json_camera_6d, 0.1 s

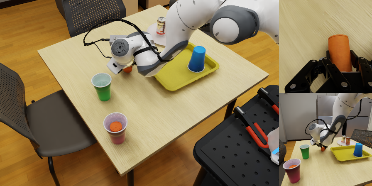R -60 -153 1209, 4 4 100, 100 3 -4, 46. Camera 836, -1 -66 -75
{"arm": {"position": [-0.060, -0.153, 1.209], "rotation": [0.032, -0.999, 0.044, 0.999, 0.030, -0.042], "gripper": 0.046}}

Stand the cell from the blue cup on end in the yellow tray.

{"arm": {"position": [-0.057, -0.162, 1.195], "rotation": [0.055, -0.997, 0.063, 0.997, 0.051, -0.062], "gripper": 0.006}}
